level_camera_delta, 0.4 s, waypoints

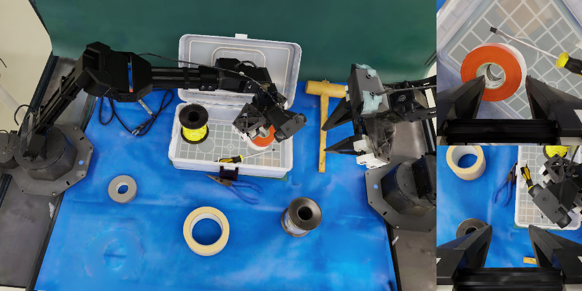R 224 558 294, -60 80 4, 2 -4 100, 40. L 128 787 431, 11 99 -10, -77 2 -64, 40. Camera 849, 2 90 44, 100 -2 0

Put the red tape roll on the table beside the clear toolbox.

R537470496494505466499 L496517494499501503466
